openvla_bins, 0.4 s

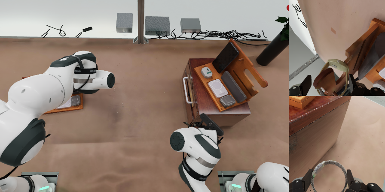R 346 190 918, 66 7 75, 54 64 -54, 69. L -440 -119 1016, -81 -14 57, 7 94 33, 74. Camera 1021, 2 -45 -89

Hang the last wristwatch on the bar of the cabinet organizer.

150 110 100 91 123 115 85 148 131 115 128 128 128 213
